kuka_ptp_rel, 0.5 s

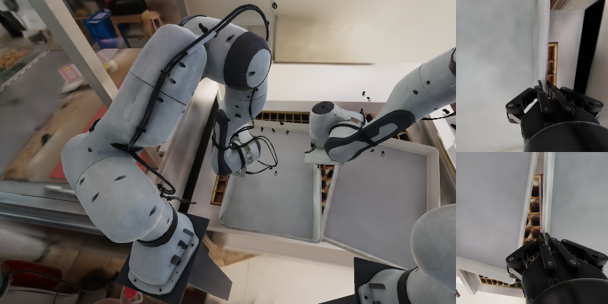R joints -16 68 32 -107 -81 141 69, 495 -136 141, 1 -15 -99, -7 99 -15, 11. L joints -28 58 2 -128 -73 185 40, 379 246 136, -2 13 -99, -6 99 13, 15. Camera -118 -8 1012, 55 28 -79, 29 -95 -13

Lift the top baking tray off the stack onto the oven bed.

R: PTP_REL {A1 5.57, A2 5.92, A3 0.59, A4 7.30, A5 0.60, A6 -2.01, A7 0.15}
R: GRIP(0.1)
L: PTP_REL {A1 19.00, A2 5.00, A3 -10.01, A4 0.83, A5 8.78, A6 10.27, A7 3.28}
L: GRIP(0.0)
